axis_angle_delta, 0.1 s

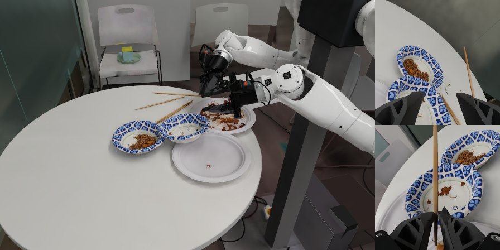R 363 -171 132, 61 66 -44, 40 -74 -54, 3. L 398 -16 192, 84 -39 -38, -9 -79 60, 33. Camera 643 754 687, -19 -79 -59, -97 23 0

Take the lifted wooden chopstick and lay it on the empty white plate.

right position: 0.1 4.8 0.2; rotation: 0.96 -0.19 0.19 7.9; gripper: 0.0
left position: 0.5 -3.1 -0.4; rotation: -0.98 -0.11 -0.19 2.6; gripper: 3.2
